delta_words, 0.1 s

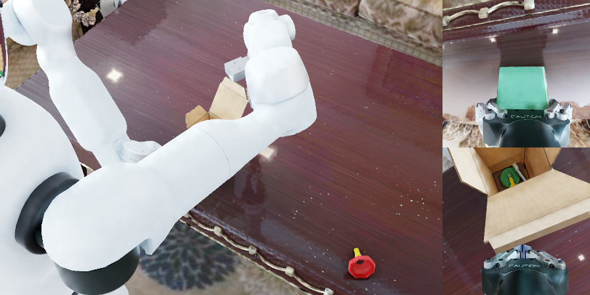R 94 994 871, 0 100 -1, -43 0 90, 7. L -29 1010 790, 57 58 59, -72 0 69, 89. Camera 1064, 0 78 63, 100 0 0

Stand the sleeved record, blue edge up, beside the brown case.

R right 3 up 50 near 3 tipaway 1 ccw 1 close 7 L tipaway 0 close 41
